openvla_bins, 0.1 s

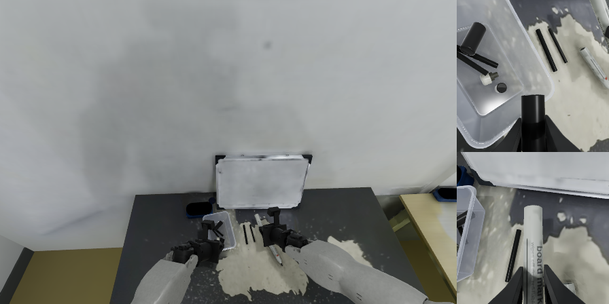R 141 314 924, -40 3 92, 91 -5 40, 18. L -33 365 871, 52 18 84, 86 -5 -51, 19. Base. Camera 1001, 2 -65 -76

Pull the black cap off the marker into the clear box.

135 132 131 128 132 118 0 128 129 133 126 123 142 43 128 128 128
